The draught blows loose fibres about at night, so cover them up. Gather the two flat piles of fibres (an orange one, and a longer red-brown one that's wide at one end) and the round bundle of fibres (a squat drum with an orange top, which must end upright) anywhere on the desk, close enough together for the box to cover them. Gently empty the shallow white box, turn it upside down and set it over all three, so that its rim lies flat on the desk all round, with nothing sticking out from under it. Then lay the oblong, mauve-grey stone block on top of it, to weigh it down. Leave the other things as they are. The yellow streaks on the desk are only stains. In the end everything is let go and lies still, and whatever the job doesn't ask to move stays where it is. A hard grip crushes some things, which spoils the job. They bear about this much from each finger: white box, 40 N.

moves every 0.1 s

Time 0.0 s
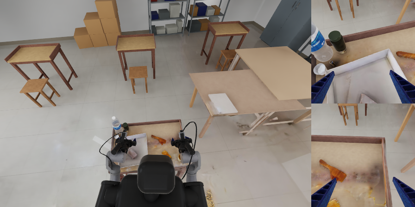C552 R545775377486558581599500517104e557771272 L438779377513560579599500484104e426772271

L502499501500501500500e497499501
L509498503501505502500e488498503
L519498505503511503500e477495505
L526500504503516504500e467491506
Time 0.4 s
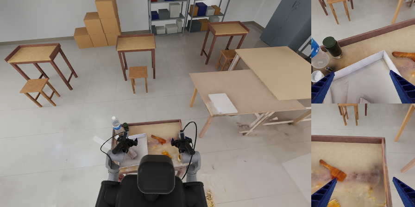C552 R545775377486558581599500517104e557771272 L443778379520558579596503473104e419770273

L529505499501519506500e459486509
L530512493499521507500e453480512
L526521486497521506500e450474512
L517529479493520506500e450468511
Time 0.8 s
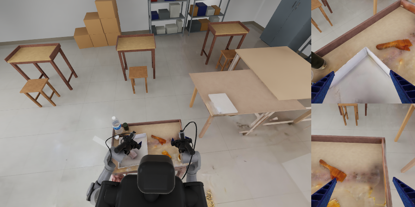C552 R545775377486558581599500517104e557771272 L455784375537562569583510446104e400761276

L506536473490517507500e453462512
L494538471488514507500e456458511
L482539469487510507500e462456509
L472534471487505507500e467456507
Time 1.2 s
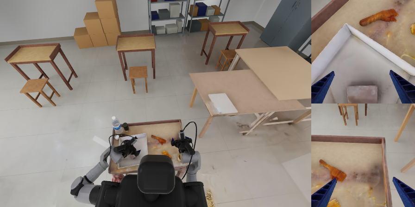C552 R545775377486558581599500517104e557771272 L452798363542576549572505430104e382745280

L468529473487502506500e474459505
L468522479490500505500e481465503
L473515485493499504500e487473502
L483509491495499503500e493484501
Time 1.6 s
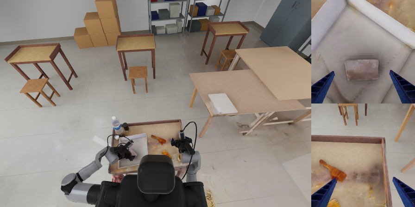C552 R545775377486558581599500517104e557771272 L441806355538584539571500430104e375732280

L493504497e498494501
L498501499
hold
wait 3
R501503497499497499500 L502507502
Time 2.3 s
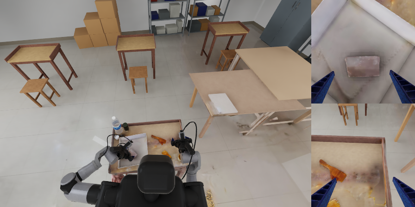C552 R545775376486558580598500518104e559771272 L440807355537585538571500430104e375731281

R502506493497495498500 L504514504
R506513486495491497500e537492492 L505524505
R507517481493487496500e546488488 L505531506
R510520479492486494494 L503532503
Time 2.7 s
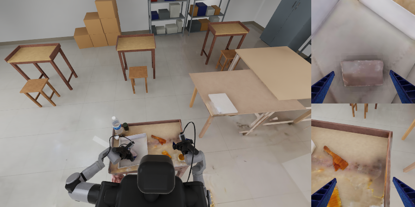C552 R546780371476564573594497533103e570768269 L442817356537585538571500430104e378737282

R509519479492486495494 L500529502
R509520479492486495493 L499517501
R510520479492486495500 L499506499
R509519479492486495495
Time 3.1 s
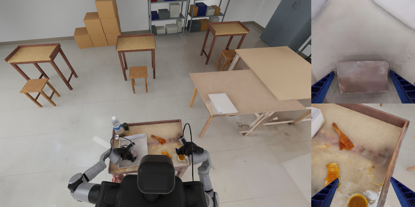C552 R549787362467573559584495553095e580764267 L442823357537585537571500430104e380741282

R509519479492486495500
R509519479492486495495e524485497
R509520479492486495500e525483498
R508518480492486495495
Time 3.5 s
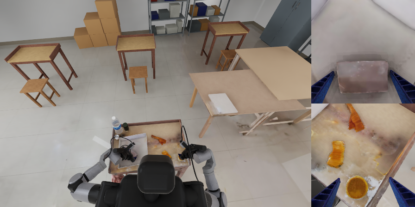C552 R552795353462582543571496570090e588759266 L442823357537585537571500430104e380741282

R506515483493489496500
R505512487495491497500
R502507493497495498500
R502505494498496498500e510491500
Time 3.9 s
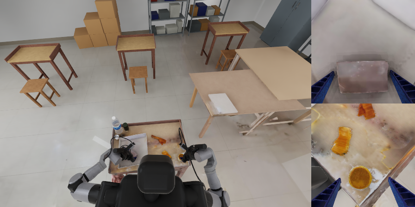C552 R554799349461585534562498578088e592756267 L442823357537585537571500430104e380741282

R502506494498495499500e512489500
R503507493497496499500
R503506494497497499500
R502504495498496499500
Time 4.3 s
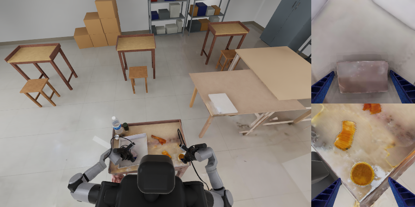C552 R555801347460587529558499582088e595753267 L442823357537585537571500430104e380741282

R502504495499496498500
R502504495498497498500
R502504495498497499500e508492501
R501502498e507493500
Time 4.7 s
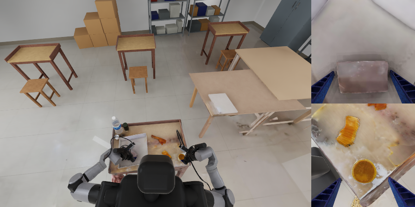C552 R555802345460588526554500584088e596751268 L442823357537585537571500430104e380741282

R501502499
hold
hold
hold
L500500500500500500460
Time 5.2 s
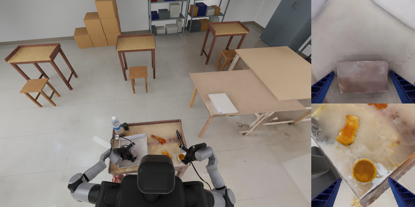C552 R555802345460588525554500584088e597751268 L442823357537585537571500430104e380741282

L500500500500500500460
L500500500500500500460
L500500500500500500460
L500500500500500500460
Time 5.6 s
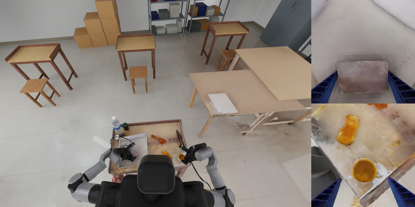C552 R555802345460588525554500584088e597751268 L442823357537585538571500430090e380741282

L500491500500499500490
L500483500500498500490
L500477502501497500490
L500477502501496500490
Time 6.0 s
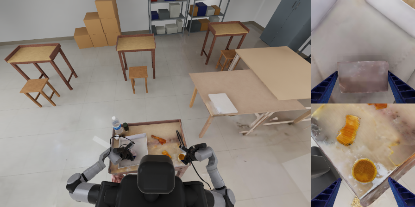C552 R556802345460588525554500584088e597751267 L442816356535585539574500433090e379739281

L501486502
L501494502
hold
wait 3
L500490501500497500490
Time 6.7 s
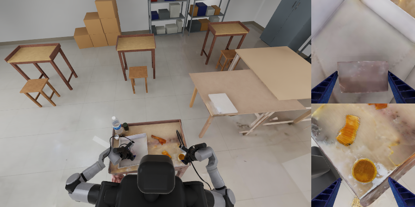C552 R556802345460588525554500584088e597751267 L442813356534585539576500434090e378737282

L500481501500495500490
L502465509501492500490
L502455515501489500490
L505461526502490499490
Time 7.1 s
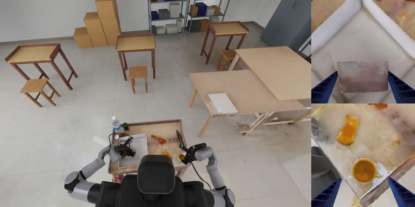C552 R556802345460588525554500584088e597751267 L442800361529585544584500445090e378735285

L506475531501492499490
L505483532500492500490
L505490534500491500490
L506497536500491500490
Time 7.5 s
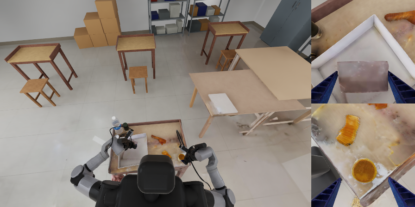C552 R556802345460588525554500584088e597751267 L443794372524585547589500455090e382737294

L505500537500491500490
L504500537500491500490
L504500537500491500490
L504500537500491500490
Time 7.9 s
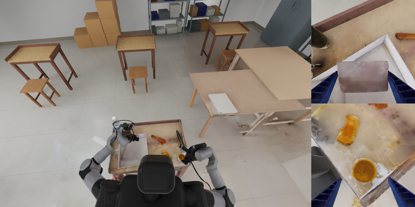C552 R556802345460588525554500584088e597751267 L445794389517585550595499468090e393739306

L504501536500491501490
L504503536500491501490
L505503536500491500490
L504510534500491500490
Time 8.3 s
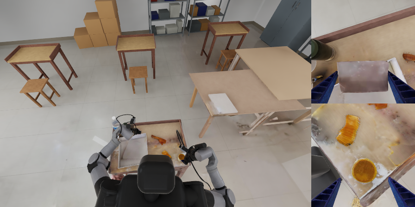C552 R556802345460588525554500584088e597751267 L447795404511585552598500480090e404739315

L503517532500491500490
L502522528499491500490
L501527519500491500490
L500533511500491501490
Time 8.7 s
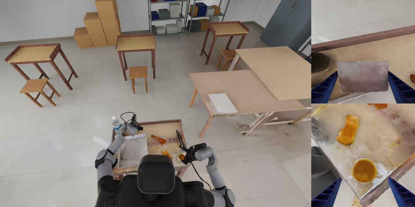C552 R556802345460588525554500584088e597751267 L448804414504584554600499493090e414740321

L499535505499492501490
L500521504499495500490
L499516502500497500490
L499517501500497501490
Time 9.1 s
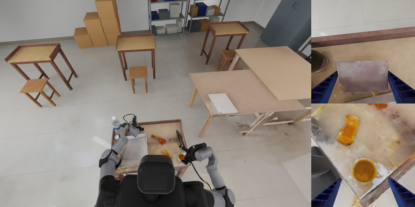C552 R556802345460588525554500584088e597751267 L448812415501584553600499500090e420742321

L499519498499497501490
L499515500
L500510501500498500490
L500509500
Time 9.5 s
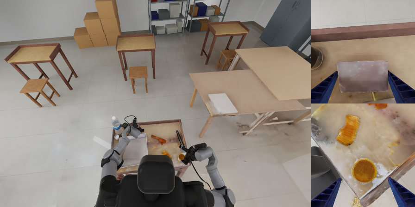C552 R556802345460588525554500584088e597751267 L448819415498585553600499504090e424744321

L500507500
L499506500
L500506500501499501490
L500507500
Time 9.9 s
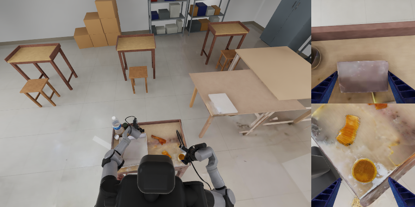C552 R556802345460588525554500584088e597751267 L448821415497585553600500505090e425744321

L500507499
L499504500
L500502500
hold
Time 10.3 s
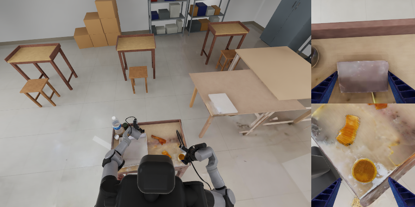C552 R556802345460588525554500584088e597751268 L447823415497585553600500506090e426745321

hold
hold
R497508502 L500500500500500500514
R495516504 L500500500500500500514
R493526504 L500500500500500500513
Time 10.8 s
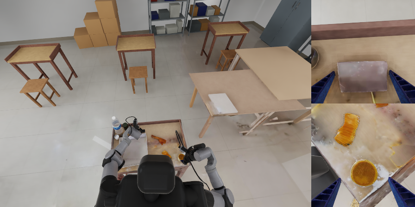C552 R555807346461588526554500584088e595752268 L448822415497585553600500505102e426744321

R494533504
R495524501
R497523499 L499492499
R499529501 L499483499
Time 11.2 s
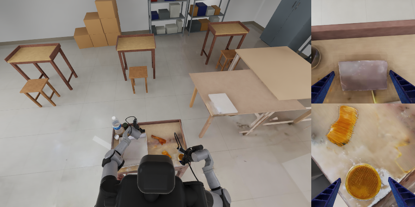C552 R553816347461588526554499584088e592755267 L447821415497585553600501505103e425744321

R499521498 L500472499
R500507498 L502467497
L502465497
L502480498
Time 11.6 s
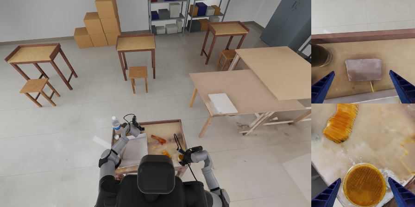C552 R553822347460588525554500584088e591756266 L447808414497585553600501505103e419742321

L502485494503499500488
L500485488505498501488
L501485488506499501493
L501489490505499501500
